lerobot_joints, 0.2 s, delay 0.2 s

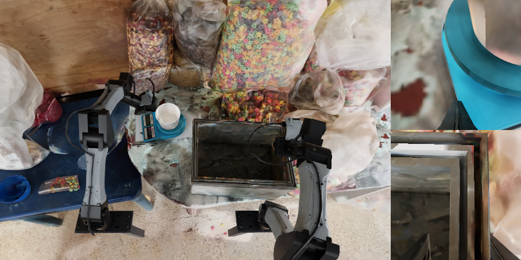R joints -18 59 55 -55 -10 -15, 253 -363 183, 54 0 -84, -1 -100 -1, 46. L joints -4 147 124 -60 49 93, 501 148 32, 2 -75 -66, -99 10 -14, 0. Camera -96 -22 943, 47 -2 -88, 0 -100 2
{"right_j1.pos": -18.2, "right_j2.pos": 59.0, "right_j3.pos": 55.4, "right_j4.pos": -55.2, "right_j5.pos": -9.6, "right_j6.pos": -14.7, "right_grip.pos": 47, "left_j1.pos": -4.1, "left_j2.pos": 147.2, "left_j3.pos": 123.7, "left_j4.pos": -60.3, "left_j5.pos": 48.6, "left_j6.pos": 92.5, "left_grip.pos": 0}

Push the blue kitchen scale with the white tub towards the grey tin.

{"right_j1.pos": -18.2, "right_j2.pos": 59.0, "right_j3.pos": 55.4, "right_j4.pos": -55.2, "right_j5.pos": -9.6, "right_j6.pos": -14.7, "right_grip.pos": 47, "left_j1.pos": -3.3, "left_j2.pos": 151.4, "left_j3.pos": 121.3, "left_j4.pos": -62.3, "left_j5.pos": 53.2, "left_j6.pos": 95.1, "left_grip.pos": 0}
